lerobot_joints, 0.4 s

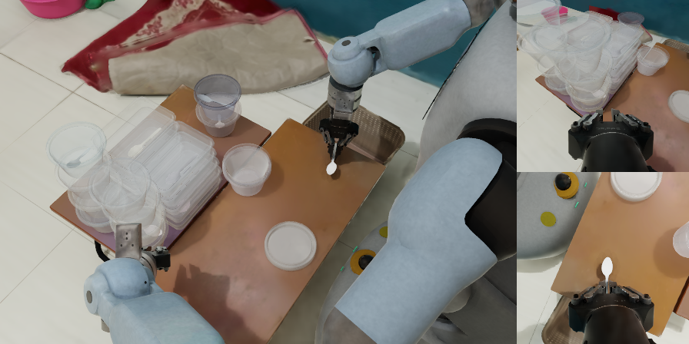R joints -27 40 -38 100 -26 -22 -66, 327 -191 38, -4 9 -100, 92 40 0, 8. L joints 31 -24 21 -85 -38 16 37, 484 289 137, 36 -53 -77, -82 -57 0, 19. Camera 16 616 1143, 32 -49 -81, -83 -56 0
{"right_j1.pos": -26.5, "right_j2.pos": 40.3, "right_j3.pos": -37.9, "right_j4.pos": 100.2, "right_j5.pos": -26.4, "right_j6.pos": -22.0, "right_j7.pos": -66.3, "right_grip.pos": 7, "left_j1.pos": 31.4, "left_j2.pos": -23.8, "left_j3.pos": 20.9, "left_j4.pos": -84.9, "left_j5.pos": -38.1, "left_j6.pos": 16.1, "left_j7.pos": 37.5, "left_grip.pos": 18}

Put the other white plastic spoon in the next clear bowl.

{"right_j1.pos": -27.7, "right_j2.pos": 40.0, "right_j3.pos": -31.7, "right_j4.pos": 99.8, "right_j5.pos": -17.5, "right_j6.pos": -24.0, "right_j7.pos": -63.6, "right_grip.pos": 3, "left_j1.pos": 31.4, "left_j2.pos": -23.8, "left_j3.pos": 20.9, "left_j4.pos": -84.9, "left_j5.pos": -38.1, "left_j6.pos": 16.1, "left_j7.pos": 37.5, "left_grip.pos": 18}
